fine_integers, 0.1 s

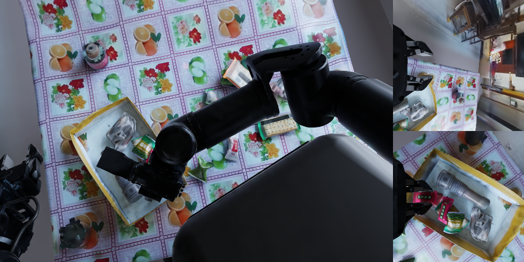R 242 105 52, 8 9 -99, 57 -82 -3, 24. L 434 324 176, 74 -10 -67, -13 -99 0, 51. Camera 159 36 890, 17 -10 -98, -51 -86 0
24241,10510,5247,-29335,-9229,-1596,2445,43437,32412,17626,28105,-1876,12604,5053

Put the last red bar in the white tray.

24130,10533,4759,-29341,-9216,-1565,2138,43411,32398,17609,28102,-1888,12612,5113
